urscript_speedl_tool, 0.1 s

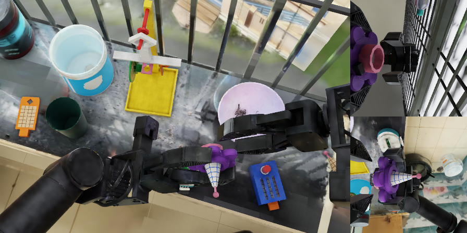R 97 672 159, -81 59 -1, -58 -80 18, 57. L 87 667 116, 84 -55 4, -55 -82 18, 86. Camera 891, 0 96 29, 100 0 0

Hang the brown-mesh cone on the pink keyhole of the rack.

speedl(in_tool([-0.008, -0.088, -0.049, 0.12, -0.39, 0.69]), a=5) # right
rq_move(113) # right
speedl(in_tool([0.000, 0.000, 0.000, 0.00, 0.00, 0.00]), a=5) # left
rq_move(146) # left
